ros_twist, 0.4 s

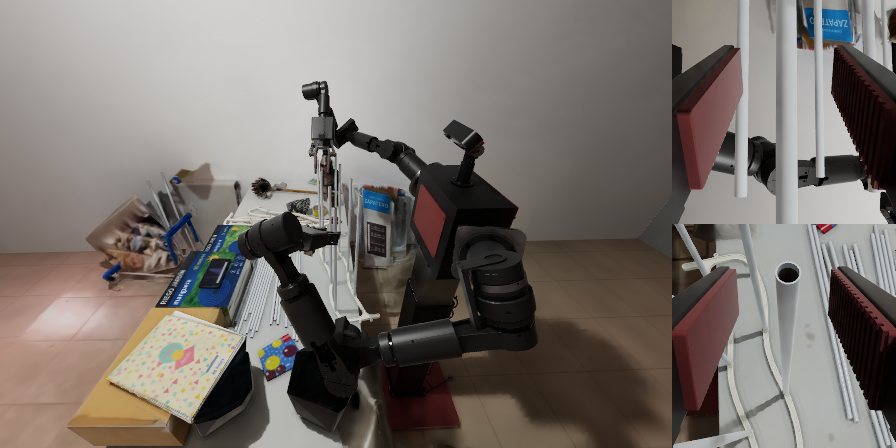R 378 -254 494, 5 67 -74, 100 -9 -1, 41. L 350 79 419, -41 -77 -49, 88 -47 0, 41. Camera 358 736 892, -3 -83 -56, -100 4 0

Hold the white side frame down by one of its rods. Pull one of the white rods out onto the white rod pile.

right_twist: {linear: {x: 0.004, y: 0.030, z: -0.042}, angular: {x: 0.00, y: 0.00, z: 0.00}}
right_gripper: {position: 0.000}
left_twist: {linear: {x: -0.020, y: -0.034, z: -0.024}, angular: {x: 0.02, y: -0.01, z: 0.00}}
left_gripper: {position: 0.000}
